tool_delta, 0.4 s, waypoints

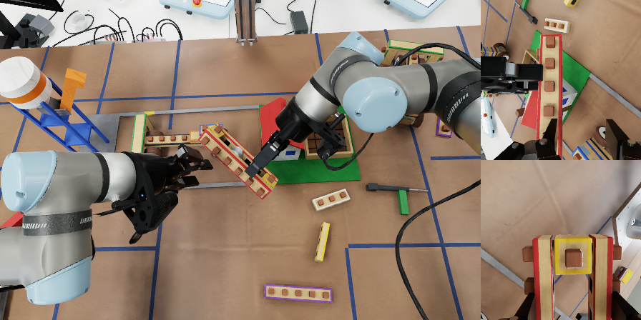R -2 632 265, -62 68 -40, -31 -68 -66, 67. L -112 585 235, 58 75 31, -63 66 -40, 47. Camera 828, -5 91 41, 100 5 0

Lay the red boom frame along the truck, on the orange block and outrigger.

R385487523531526471460 L489586550500500500500
